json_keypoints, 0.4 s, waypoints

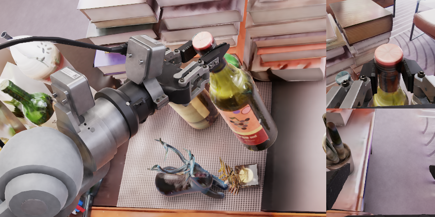R 409 -226 151, 78 9 -62, 14 -99 4, 100. L 481 29 384, 80 -39 -45, -44 -90 0, 27. Camera 155 -212 859, 37 50 -78, 22 -87 -45
{"right": {"points": [315.6, -236.7, 225.1, 400.9, -166.9, 148.5, 417.4, -286.1, 152.8]}, "left": {"points": [384.6, 76.1, 438.3, 470.6, 8.2, 383.9, 491.1, 50.5, 383.9]}}

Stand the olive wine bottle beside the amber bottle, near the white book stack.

{"left": {"points": [376.4, 192.2, 509.6, 478.3, 152.6, 459.1, 483.8, 171.8, 459.0]}}
